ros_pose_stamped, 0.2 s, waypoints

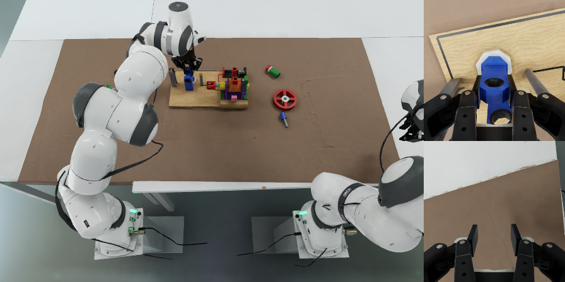R 269 -708 142, 0 -1 -100, -96 29 -1, 47. L 620 129 86, 0 -1 -100, -21 -98 1, 33. Camera -179 1 1049, 42 2 -91, 0 -100 -2
right_pose: {position: {x: 0.2685, y: -0.7083, z: 0.1416}, orientation: {x: 0.595, y: -0.804, z: 0.007, w: 0.002}}
right_gripper: {position: 0.0469}
left_pose: {position: {x: 0.6198, y: 0.1295, z: 0.0861}, orientation: {x: 0.995, y: -0.104, z: 0.000, w: 0.003}}
left_gripper: {position: 0.0330}

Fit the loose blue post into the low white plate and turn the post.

right_pose: {position: {x: 0.2687, y: -0.7089, z: 0.1409}, orientation: {x: 0.594, y: -0.805, z: 0.007, w: 0.003}}
left_pose: {position: {x: 0.6184, y: 0.1284, z: 0.0843}, orientation: {x: 1.000, y: -0.006, z: 0.001, w: 0.002}}
left_gripper: {position: 0.0000}
